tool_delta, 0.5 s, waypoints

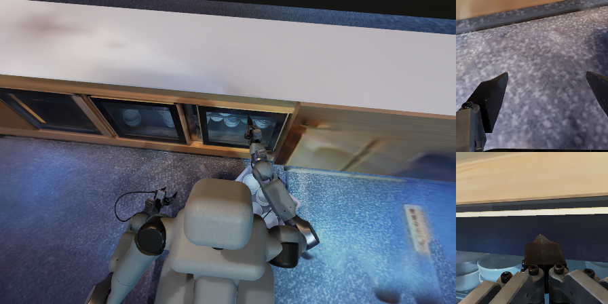R 122 969 714, -21 -19 96, 98 0 22, 0. L -310 1318 432, 29 58 76, 93 -1 -36, 73. Camera 1544, 2 89 46, 100 -2 0

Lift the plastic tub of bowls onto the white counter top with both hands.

R432543313473482509530 L541605570489502502457
